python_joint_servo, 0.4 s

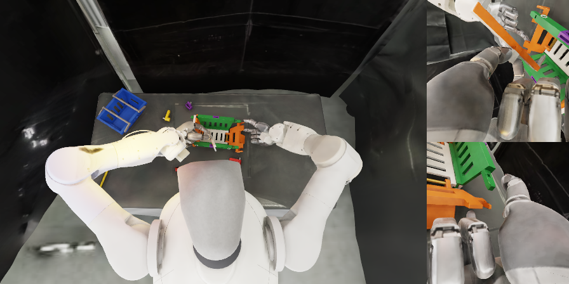R joints 107 -36 -67 79 68 8 -17, 503 -162 80, 37 92 -12, 22 4 98, 68, tips -58 -55 201, -55 -137 201, -25 -77 96, -5 -80 91, 13 -87 82. L joints 114 -44 -39 114 -2 -24 -19, 411 13 215, -12 -84 -53, 68 32 -66, 9, tips -40 86 191, -41 104 192, -25 77 98, -4 79 93, 14 85 83. Camera 47 2 1210, 32 -1 -95, -3 -100 0
right.servo_j([1.862, -0.627, -1.167, 1.384, 1.188, 0.138, -0.303])
right.gripper.move(0.068)
right.move_thumb(-0.058, -0.055, 0.201)
right.move_index(-0.055, -0.137, 0.201)
right.move_middle(-0.025, -0.077, 0.096)
right.move_ring(-0.005, -0.080, 0.091)
right.move_little(0.013, -0.087, 0.082)
left.servo_j([1.996, -0.765, -0.685, 1.996, -0.035, -0.411, -0.334])
left.gripper.move(0.009)
left.move_thumb(-0.040, 0.086, 0.191)
left.move_index(-0.041, 0.104, 0.192)
left.move_middle(-0.025, 0.077, 0.098)
left.move_ring(-0.004, 0.079, 0.093)
left.move_little(0.014, 0.085, 0.083)

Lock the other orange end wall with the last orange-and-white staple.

right.gripper.move(0.071)
right.move_thumb(-0.058, -0.056, 0.201)
left.servo_j([1.949, -0.482, -0.730, 1.838, -0.354, -0.544, -0.162])
left.gripper.move(0.000)
